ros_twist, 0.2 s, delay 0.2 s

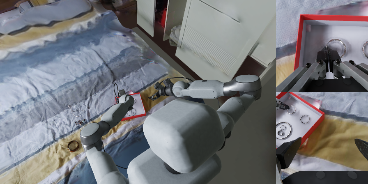R 501 -330 132, 59 17 -79, 27 -96 0, 100. L 618 -125 16, 46 -11 -88, -24 -97 0, 2. Camera -45 176 1228, 47 -32 -82, -56 -83 0

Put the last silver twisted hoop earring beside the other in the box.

right_twist: {linear: {x: 0.000, y: 0.000, z: 0.000}, angular: {x: 0.00, y: 0.00, z: 0.00}}
right_gripper: {position: 0.100}
left_twist: {linear: {x: 0.000, y: 0.000, z: 0.000}, angular: {x: -0.01, y: 0.00, z: 0.00}}
left_gripper: {position: 0.022}
